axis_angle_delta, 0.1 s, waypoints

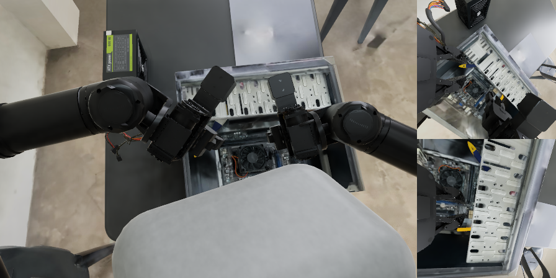R 345 -194 95, 27 -12 -96, 18 -97 17, 31. L 334 5 192, 25 -25 -94, -67 -74 2, 37. Camera 148 19 887, 24 -2 -97, -7 -100 0

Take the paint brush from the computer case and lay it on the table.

right position: -0.2 -2.4 -0.9; rotation: -0.97 0.20 -0.15 3.4; gripper: 3.2
left position: -0.4 -1.5 -2.1; rotation: 0.54 0.40 -0.74 1.6; gripper: 3.6
